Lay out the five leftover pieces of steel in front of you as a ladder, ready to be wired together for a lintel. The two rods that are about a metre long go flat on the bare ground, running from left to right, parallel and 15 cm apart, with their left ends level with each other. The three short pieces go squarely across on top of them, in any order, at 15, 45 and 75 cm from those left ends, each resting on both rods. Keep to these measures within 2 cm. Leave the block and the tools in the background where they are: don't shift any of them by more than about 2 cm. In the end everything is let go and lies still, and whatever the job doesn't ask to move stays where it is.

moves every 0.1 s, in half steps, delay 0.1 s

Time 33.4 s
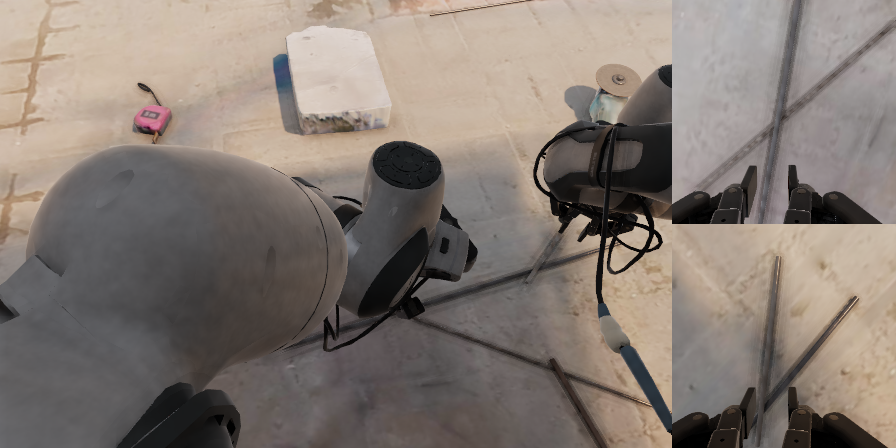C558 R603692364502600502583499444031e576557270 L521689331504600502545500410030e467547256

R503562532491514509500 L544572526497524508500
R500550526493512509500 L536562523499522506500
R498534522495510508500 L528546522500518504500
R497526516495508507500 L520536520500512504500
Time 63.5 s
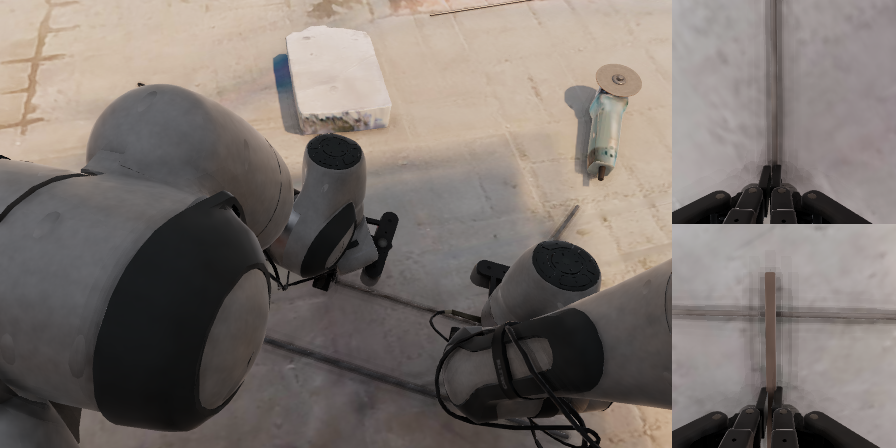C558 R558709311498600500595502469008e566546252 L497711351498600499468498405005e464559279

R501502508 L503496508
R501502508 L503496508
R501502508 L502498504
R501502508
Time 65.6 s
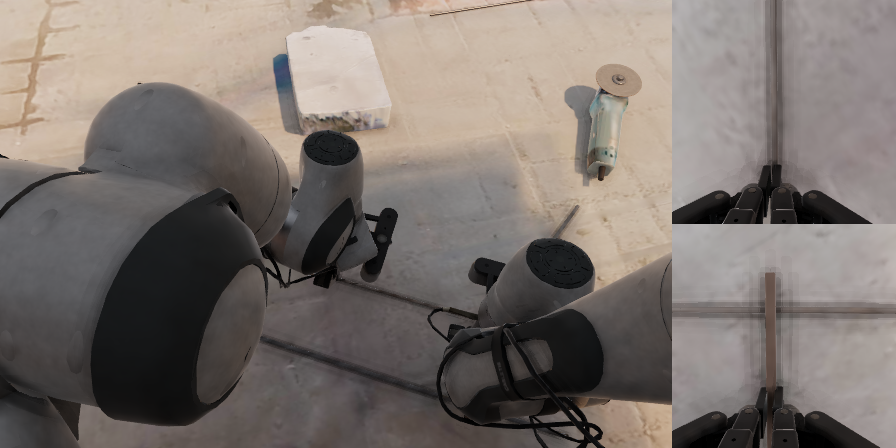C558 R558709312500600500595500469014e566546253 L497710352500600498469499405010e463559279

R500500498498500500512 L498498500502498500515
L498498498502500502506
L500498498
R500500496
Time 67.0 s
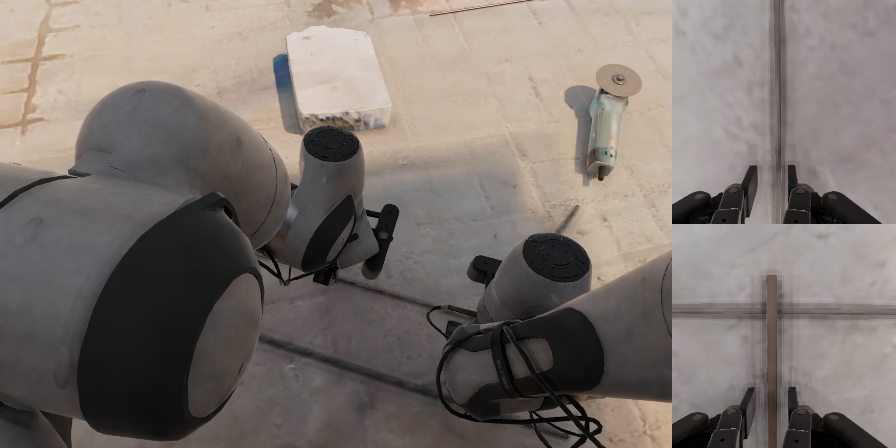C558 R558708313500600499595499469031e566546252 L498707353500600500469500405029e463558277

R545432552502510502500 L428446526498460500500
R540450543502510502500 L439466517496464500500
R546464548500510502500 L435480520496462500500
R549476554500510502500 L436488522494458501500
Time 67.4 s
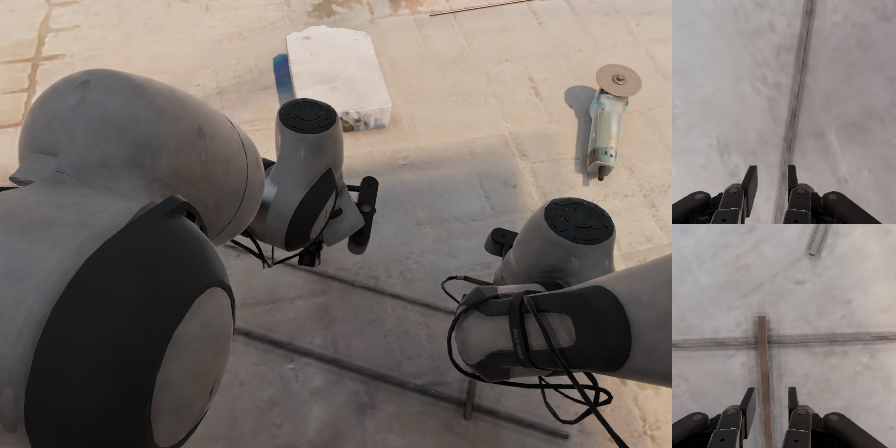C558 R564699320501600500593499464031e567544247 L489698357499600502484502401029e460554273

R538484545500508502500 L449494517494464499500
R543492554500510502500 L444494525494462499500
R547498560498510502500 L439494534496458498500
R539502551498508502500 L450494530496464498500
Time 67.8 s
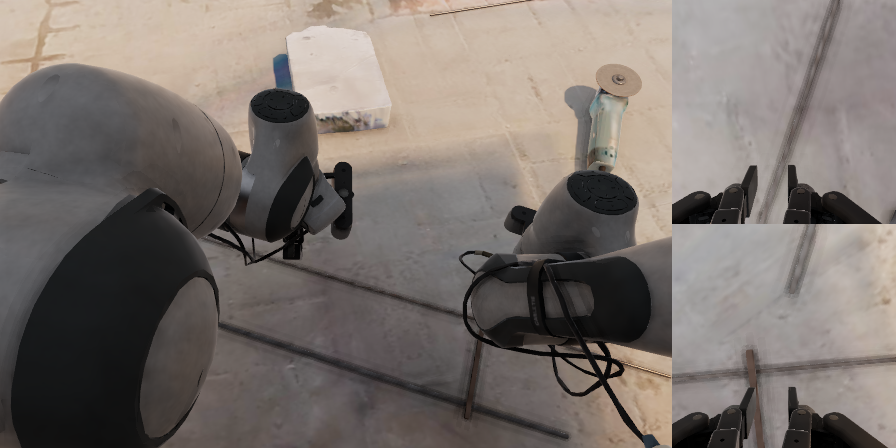C558 R570696328501600501591499459031e568544248 L480697360499600501501501400029e458554273

R545506558498510504500 L443498535496462498500
R548508564498512504500 L439500537494458499500
R539508553498508504500 L451504532494464499500
R543508560498510504500 L445508539494462499500
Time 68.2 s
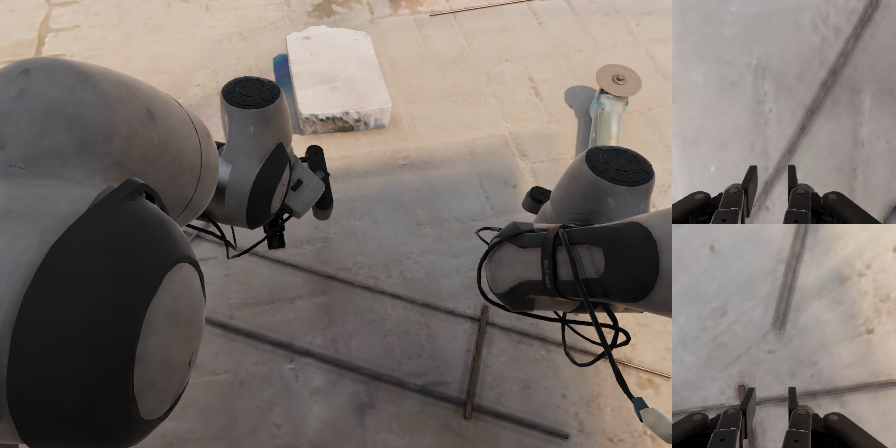C558 R577696336501600500589499454031e570546253 L471695363498600501519502402029e457554273

R546508566498510504500 L440512543494458499500
R537508555498508504500 L451516538494464499500
R542508563498510504500 L444518543494462499500
R544510566498512504500 L440520545494458499500
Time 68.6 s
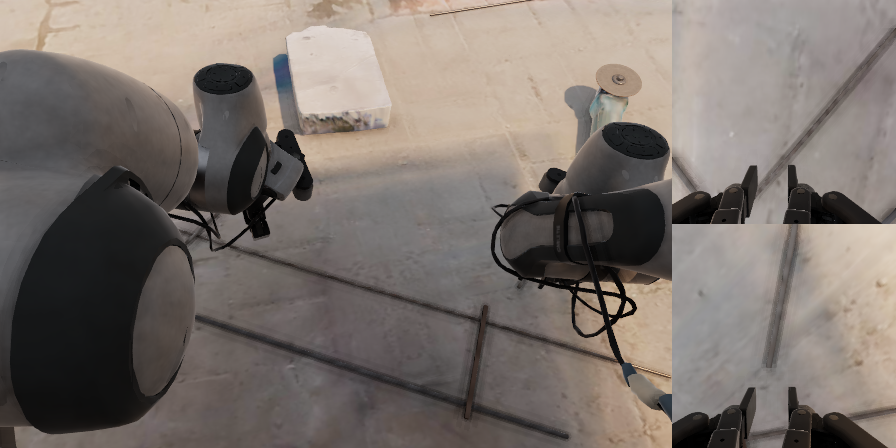C558 R584696344502600500586499449031e572549259 L463695367498600501535502407029e455554275

R535510555500510504500 L451520540494464499500
R540512563500510504500 L444522543494460499500
R544516566498512504500 L440524545494456499500
R535514555498510504500 L451524540496464498500
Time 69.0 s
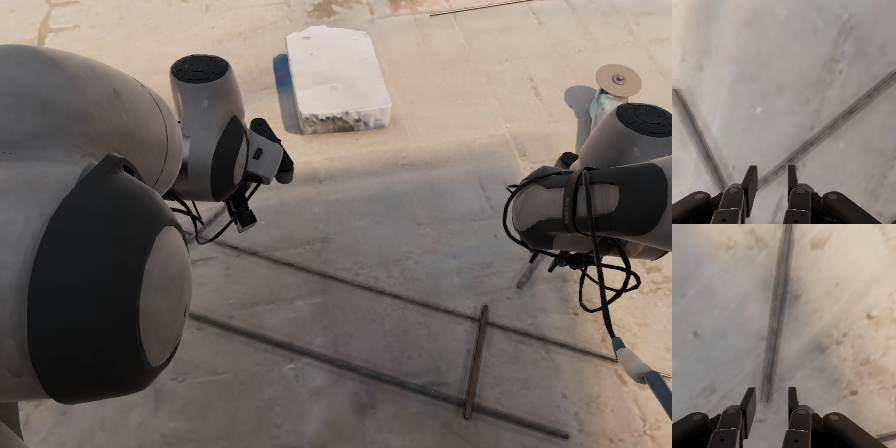C558 R590696352502600500583499445031e574553264 L454695372497600500552502414029e453556277

R540520563498512504500 L444528545496462498500
R542524567500514504500 L440534545494458497500
R533522557500512504500 L451532540494464497500
R531534552500512504500 L453542540494466497500
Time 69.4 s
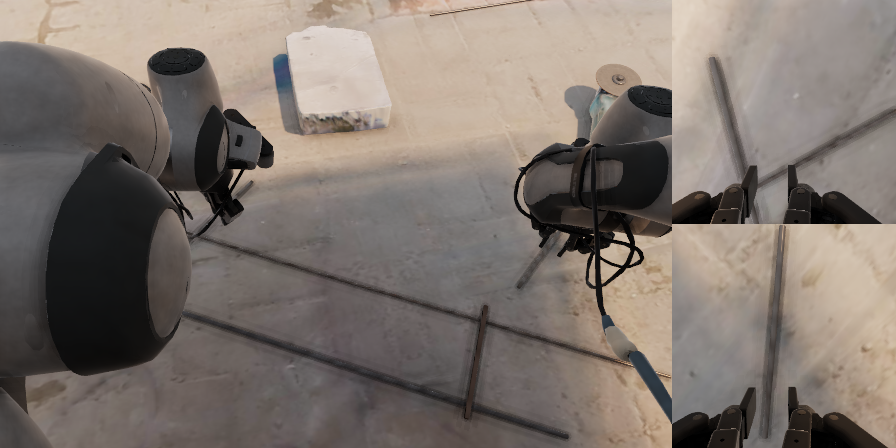C558 R597697361502600500581499441031e576557270 L446696376497600500566502425029e452559281

R524542544498512504500 L461548536496468498500
R519546538498512504500 L465552533496468498500
R515542533498510504500 L473548531496472498500
R508536523500508504500 L480546526496480496500
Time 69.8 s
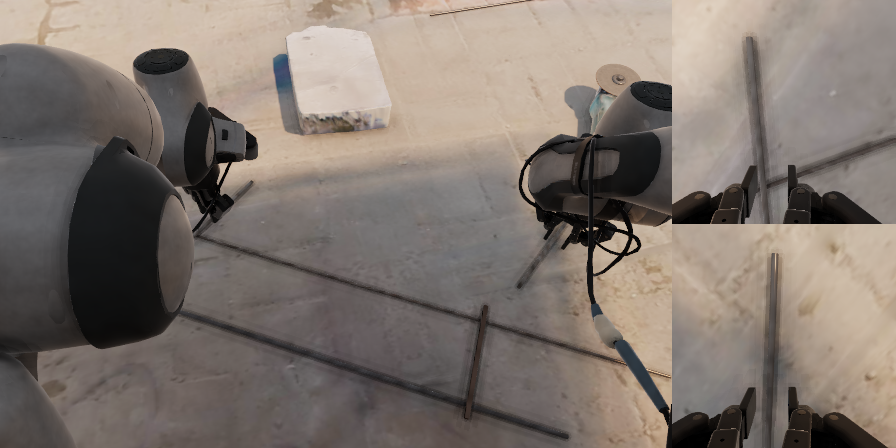C558 R601702366502600499578498438031e578562276 L440700379497600499576502435029e451563285

R501528514500506504500 L488544523496488496500
R499522508 L492542519496492496500
R497516506 L496538518498494496500
R497516506 L495536516498494496500
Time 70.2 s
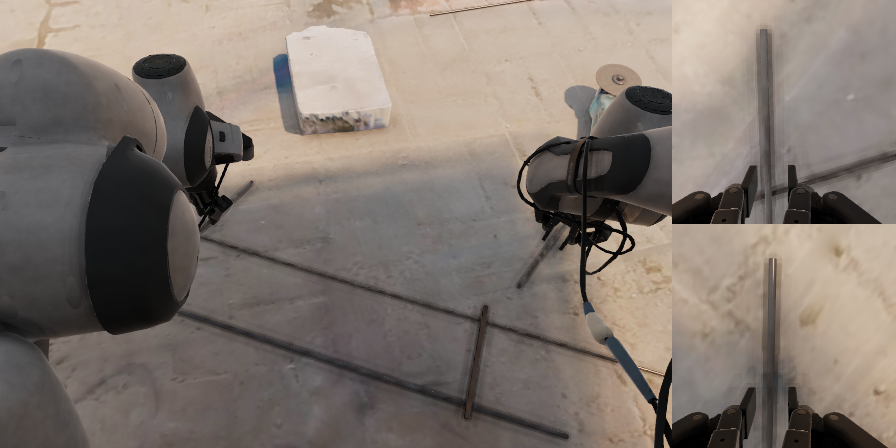C558 R602706368501600498577498437031e579566279 L438704380497600498579501439029e451565287

R497518506 L497534516
R497518506 L498534518
R497518506 L498532518
R497516508504504502500 L498530518
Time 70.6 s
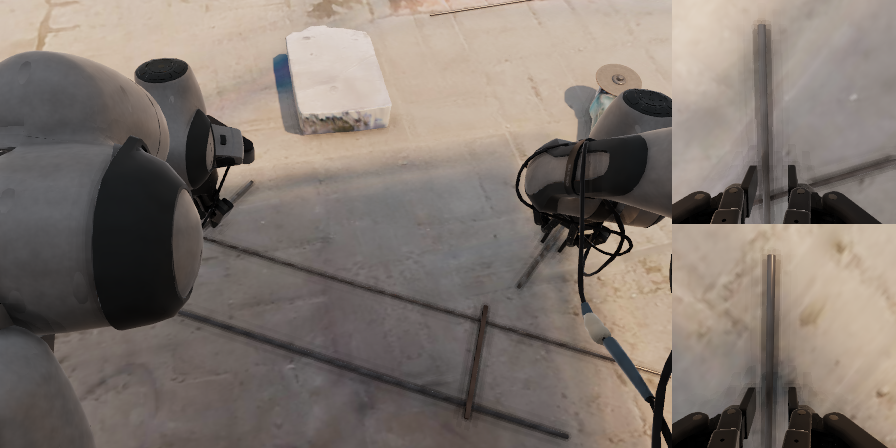C558 R602708367501600498577498437031e579566280 L438706379497600497579500439029e451567288

R497514508504504502500 L498528520
R499512510504504502500 L498528520
R499510510504504502500 L498526520
R499510510506504501500 L498526520
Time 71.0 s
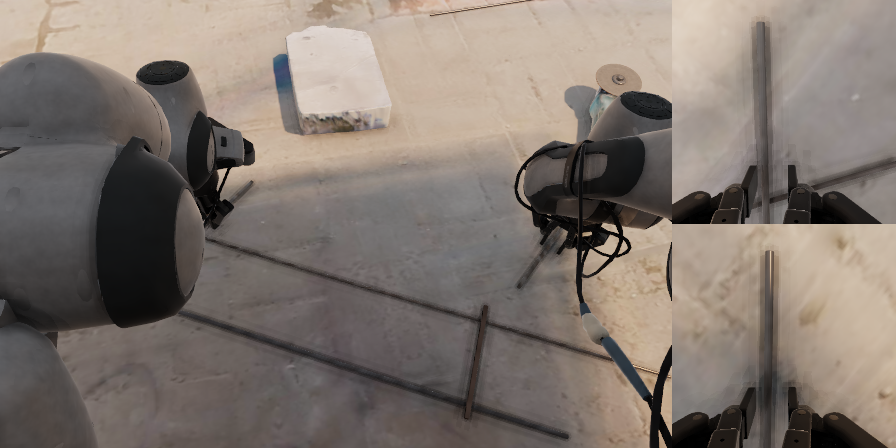C558 R602709367501600497577497436031e579567280 L438707379497600496579500439029e451567289

R497508510506504501500 L498524520
R497508510506504501500 L498522520
R497506510506502501500 L498522520
R497506510506502501500 L498522520
R497506510506502501500 L497520516
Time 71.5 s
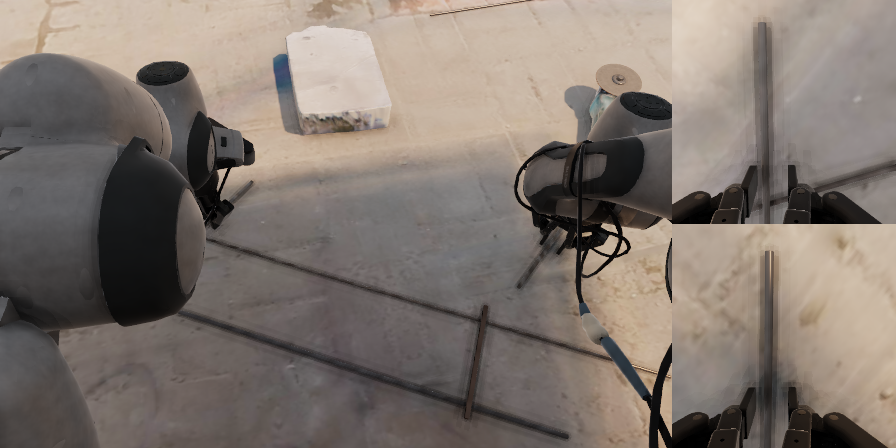C558 R602709367501600497577497436031e579567281 L438708380498600496580500440029e451568290

R497506510506502501500 L499516512
R497506510506502501500 L501508508
R497506506 L503502506
R496506502 L502498504
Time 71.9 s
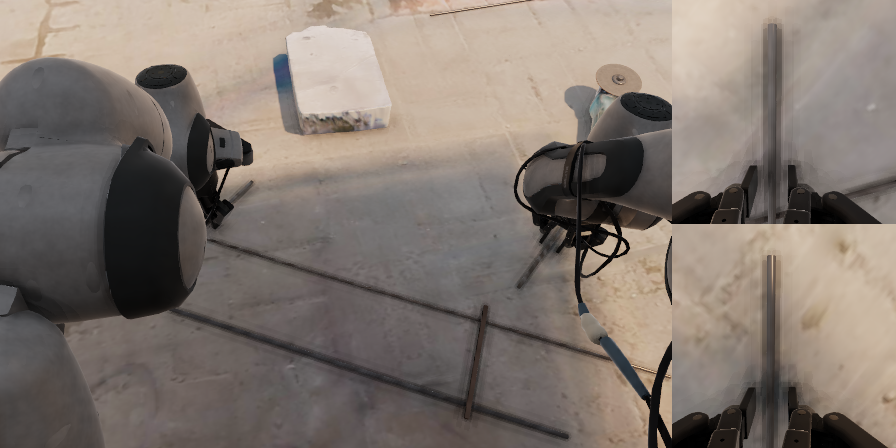C558 R602710368501600499576498436031e579568281 L437711382498600497581499441029e450570291

R498504500 L502498502
R498500498
hold
hold
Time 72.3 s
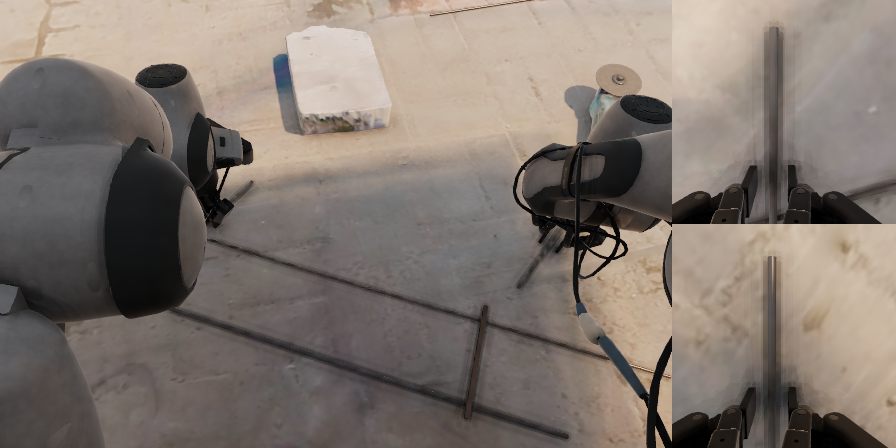C558 R602710369501600500576499435031e580568281 L438710382499600497581499441029e450571292

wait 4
R498500496
R498500496
R498500496500500502470 L500498498500500500471
R498498496500500502470 L500498498500500500471
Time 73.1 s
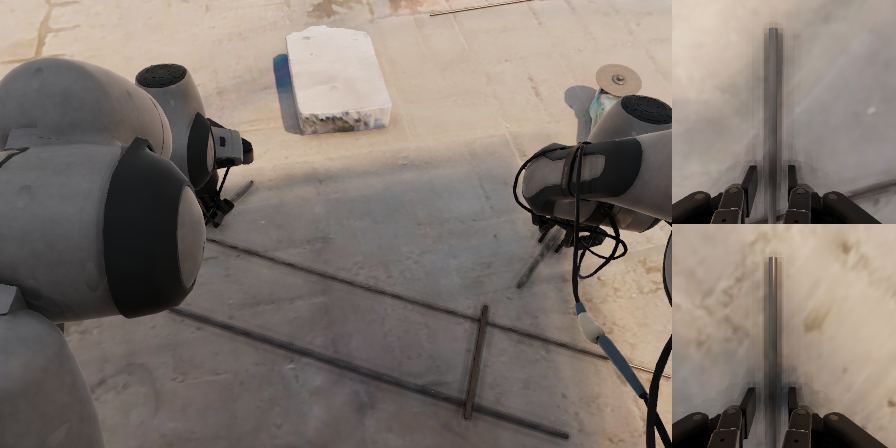C558 R602710369501600500576499435029e580568281 L438710382499600497581499441028e450571292

R498498496500500500472 L500498498500500500472
R500498496500500500482 L500498498500502500482
R500498496500498500491 L500498498500502500491
R500498496500498500494 L500498498500502500493
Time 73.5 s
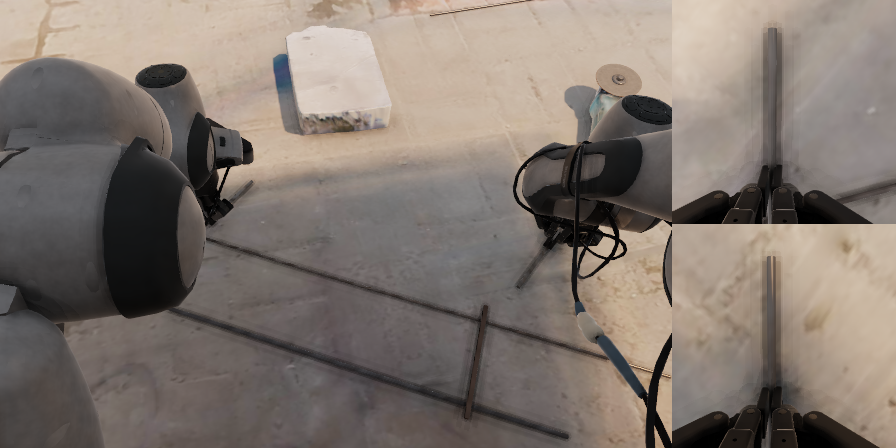C558 R602710369500600500576500435007e580568281 L438710382499600497581499441007e450571292

R500498496500500500494 L500498498500502500493
R500498496500500500494 L500498498500500500493
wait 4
R500484496 L500494498
R500472496 L500490498
R481448492500498500494 L500478498
R463428485498496500494 L500468498
R456430482 L500466496
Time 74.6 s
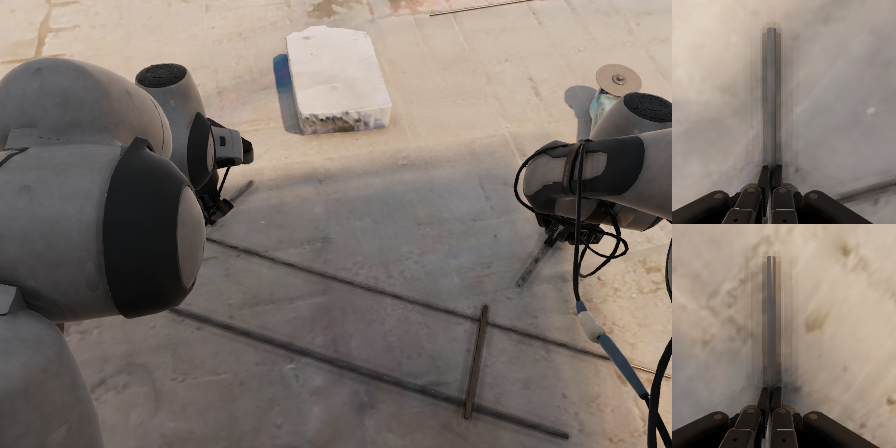C558 R601708370500600501576500435007e579567280 L438710382499600497581499441007e450570291

R435438470496494500494 L495462490
R422450463494494501494 L492462483
R412460456494494501494 L488462475
R434470462494496499494 L489468471
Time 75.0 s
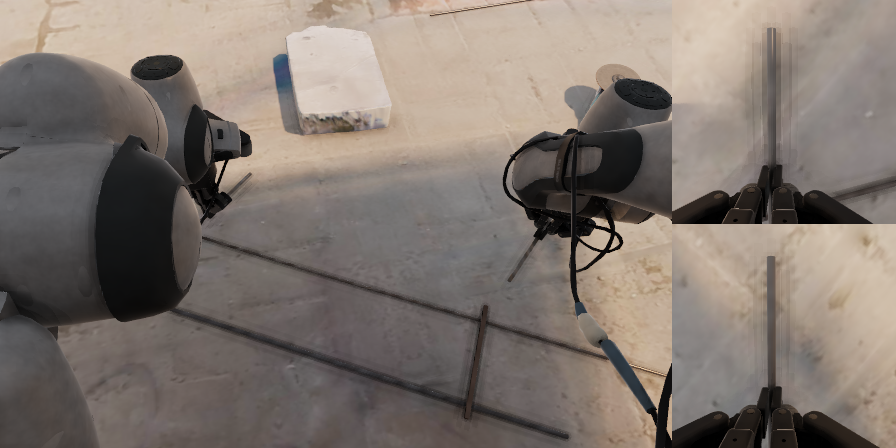C558 R592701368499600502579502439007e576561275 L437706384499600499581500441007e450569290

R434474462494496499494 L487470465496498500493
R433478464496496496494 L485472461496496500493
R422480463496494496494 L482472457496492500493
R439482469498496496494 L485476461496494500493
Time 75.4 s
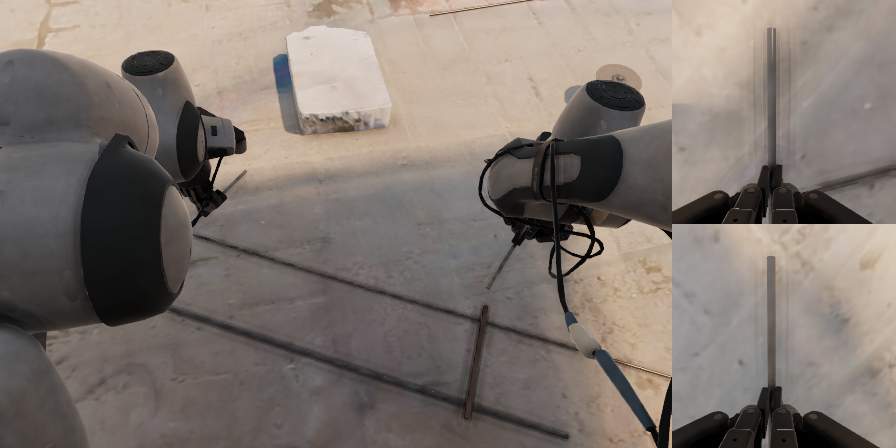C558 R581699364498600501581502442007e572558272 L436704382499600499582500442007e449567288

R437484471498496496494 L484478459496492500493
R437486471499496494494 L484478459496490500493
R427486470499494494494 L482480457496488500493
R444488479499496494494 L485482463498490500493
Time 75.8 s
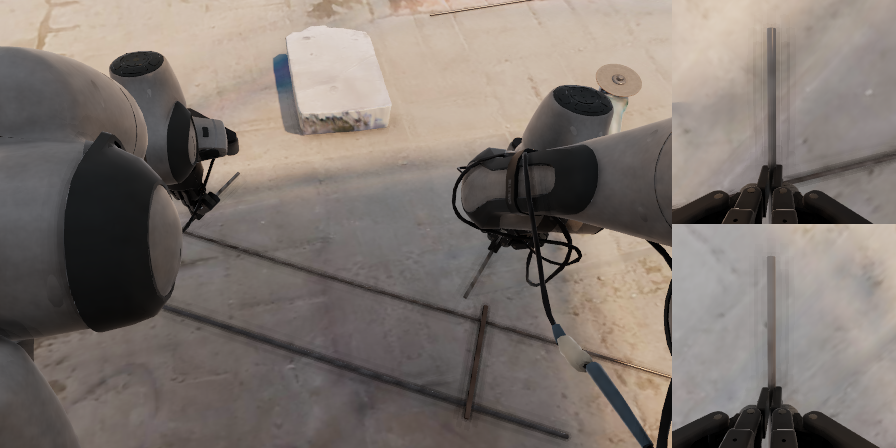C558 R569698360498600499583501444007e568556270 L433702380500600499583500444007e448565287

R440486479501494494494 L485482461498490500493
R438486479501494494494 L483484461498490500493
R427488474501492494494 L480484460500488502493
R446488481501496494494 L485484465500490502493
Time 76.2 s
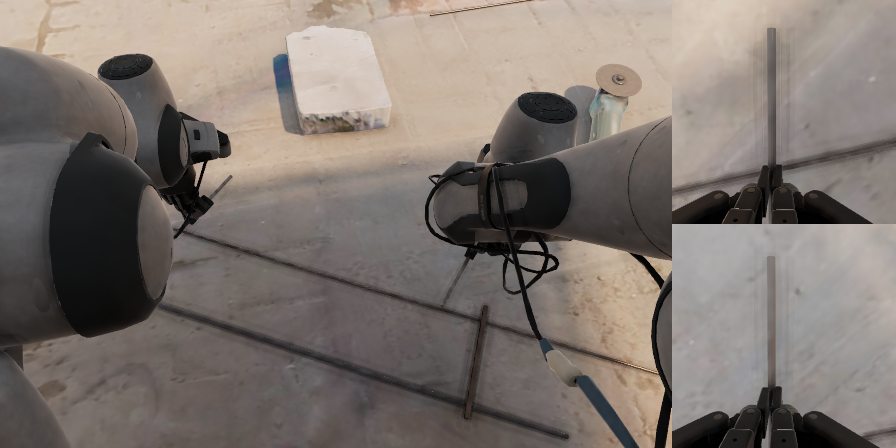C558 R558698357498600499585501447007e565555268 L431701376500600498585499447007e447563285

R442488479501496494494 L483486467500490502493
R438488479501494494494 L483486467502488500493
R428488476502492496494 L479488466502488500493
R444488483502494496494 L483488469502490500493
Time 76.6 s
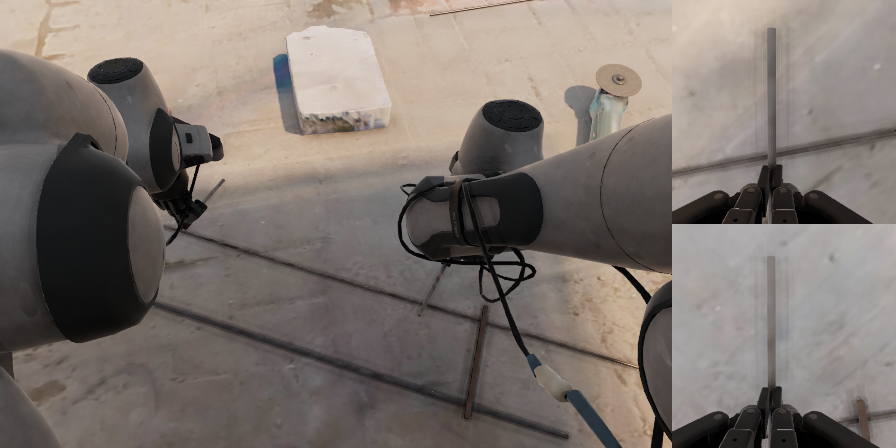C558 R547698353498600498587501451007e562554267 L428701373500600497587499450007e447561283

R442488483503496494494 L481490470502490502493
R438488483503496494494 L483490467502488502493
R426488478503494494494 L481490466502488502493
R442488485502494496494 L485490471502490502493
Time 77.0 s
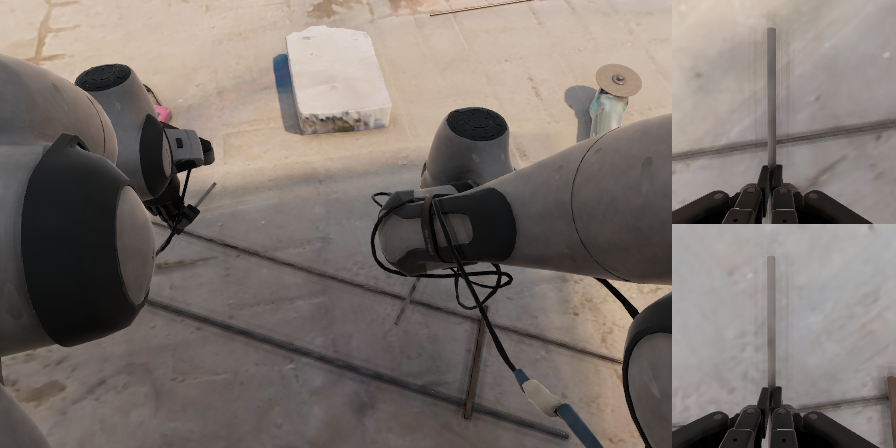C558 R536698350498600499589501454007e559553265 L425701371500600498589499454007e446560282

R440488483502494496494 L483490469502490500493
R438488483501494494494 L483490469502488500493
R428488480503494494494 L479490466502486500493
R444488485503496494494 L483490471502490502493
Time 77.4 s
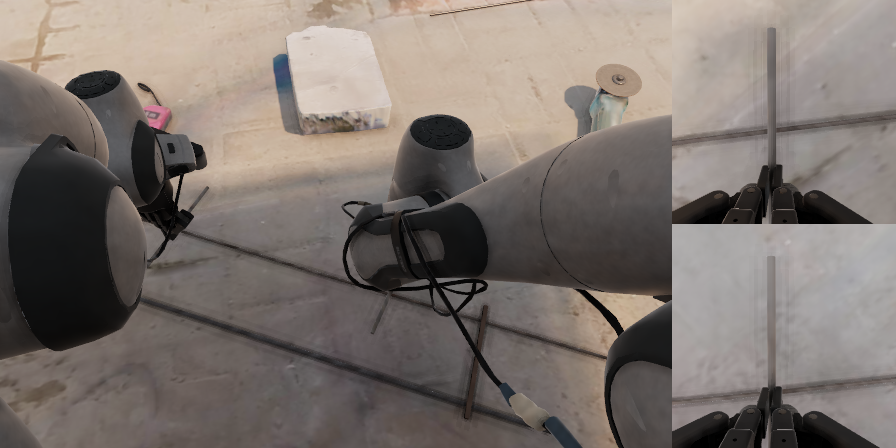C558 R525698347498600498591501458007e556553264 L423701368501600498590499457007e445559281

R438488485502496496494 L483490471502490502493
R437490488502494496494 L485492469502488502493
R426490484504494496494 L483494467502488502493
R443490493503496494494 L485494471502490500493
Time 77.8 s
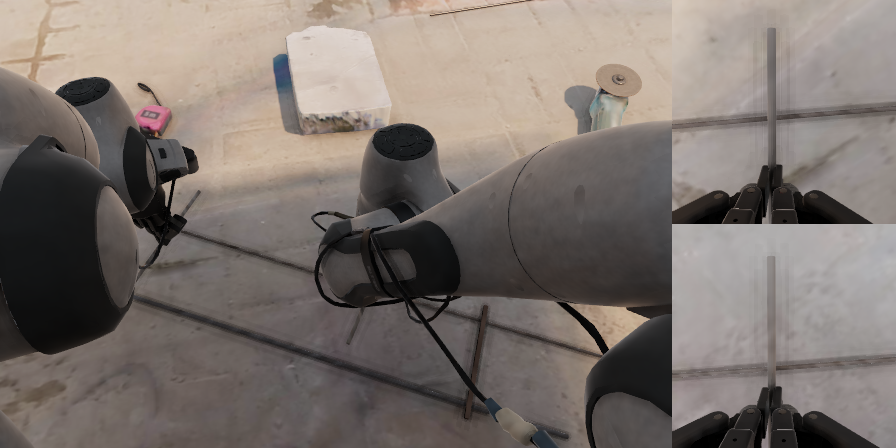C558 R515698343498600498592501461007e553553263 L420701365500600498592499461007e444559280

R437494493503496494494 L483496471502490500493
R431496494503494494494 L483496471504488500493
R419500493502494496494 L481500470504488502493
R436500500502496496494 L486496473502490502493
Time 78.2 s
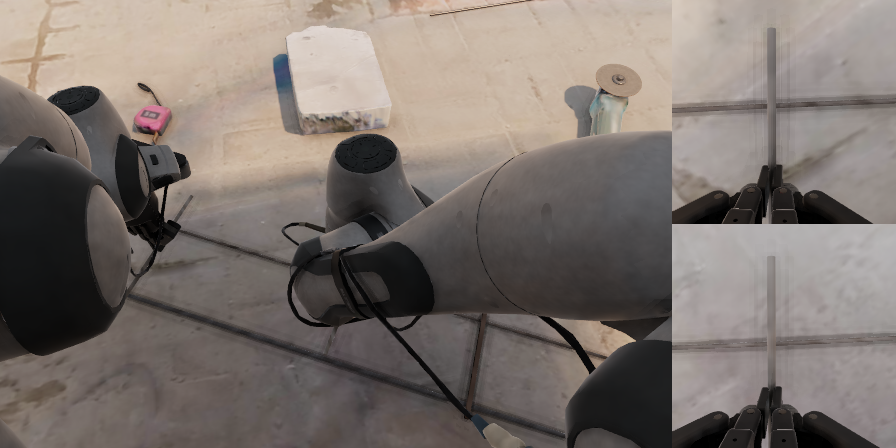C558 R504697338498600499593501464007e549553262 L418702363501600498593499464007e444558279

R438512501502496496494 L490502475502492502493
R442522505501496494494 L494504480502494500493
R442526505501496494494 L494506482502494500493
R444528505501496494494 L494508482502494500493
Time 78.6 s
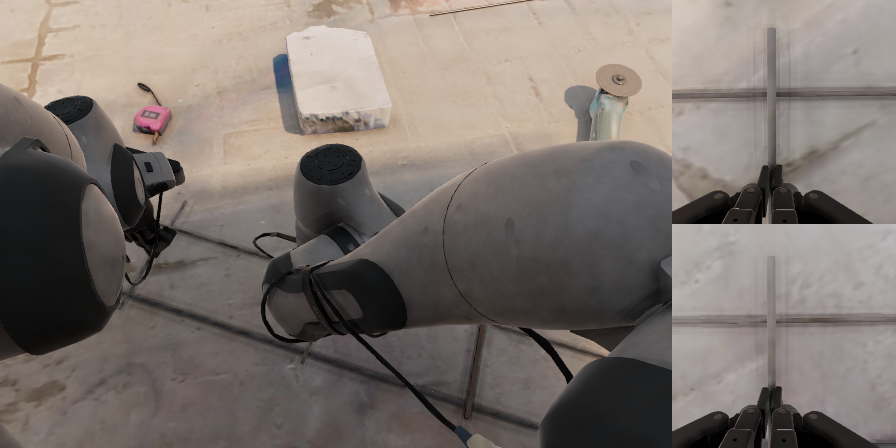C558 R495698335498600499595501467007e546554263 L416704360501600499594499467007e443558279

R453524510 L495508486
R469526515 L497508490
R480526520 L499508492
R488526521 L499508494
